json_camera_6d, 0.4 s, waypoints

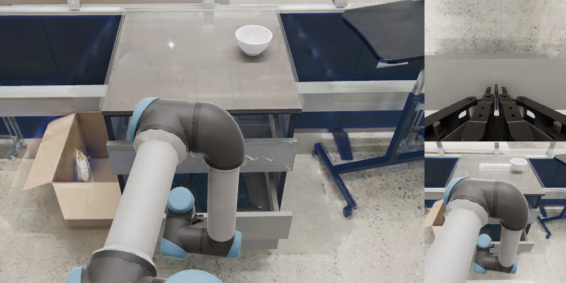R -91 283 1471, 0 41 91, -100 2 -1, 1. Camera 829, 0 -72 -69
{"arm": {"position": [-0.091, 0.283, 1.471], "rotation": [0.018, 0.910, -0.415, -1.000, 0.015, -0.010], "gripper": 0.001}}

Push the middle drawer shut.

{"arm": {"position": [-0.093, 0.221, 1.535], "rotation": [0.016, 0.949, -0.316, -1.000, 0.013, -0.012], "gripper": 0.000}}
